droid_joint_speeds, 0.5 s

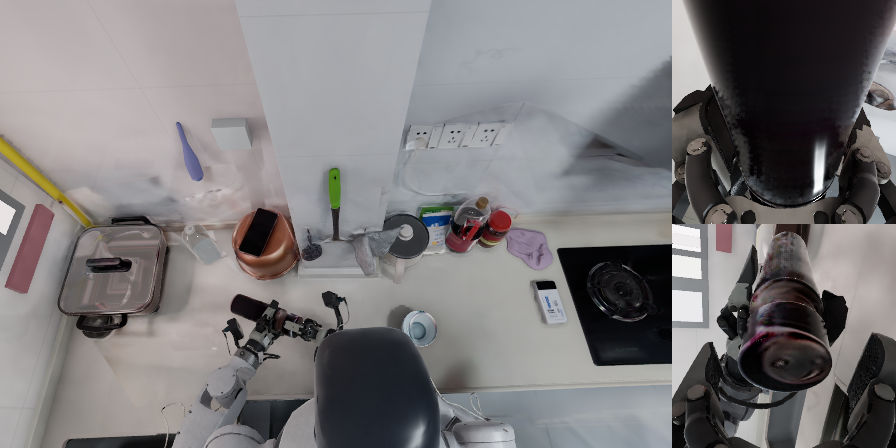R joints -78 -79 45 -119 -12 33 28, 320 158 219, 41 87 -26, 12 -34 -93, 101. L joints 123 -46 -93 -131 -49 6 -2, 366 205 198, 85 -47 -25, 34 12 93, 80. Camera 76 33 1307, 46 -1 -89, -4 -100 -1

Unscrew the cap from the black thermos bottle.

[0.00, -0.03, -0.02, 0.02, -0.02, 0.01, -0.03, 0.61, 0.00, 0.00, 0.00, 0.00, 0.00, 0.00, 0.00, 0.67]
